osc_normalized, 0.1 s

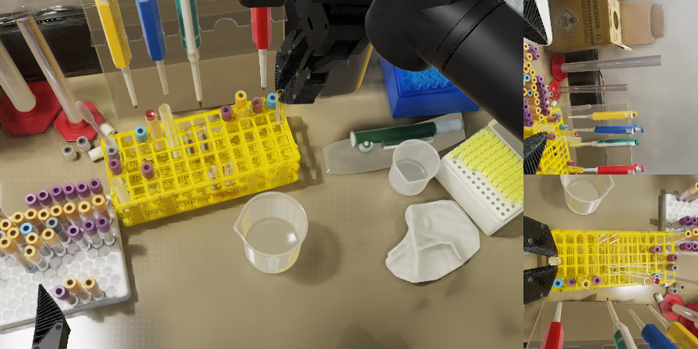R 581 -93 155, -3 34 -94, 100 9 0, 11. L 385 234 219, 97 -12 -23, -14 -99 -4, 95. Camera 165 6 833, 41 -7 -91, -16 -99 0

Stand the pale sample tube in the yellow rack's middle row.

[-0.004, -0.001, -0.052, 0.000, 0.000, 0.000, 0.91, 0.000, 0.000, 0.000, 0.000, 0.000, 0.000, -1.00]
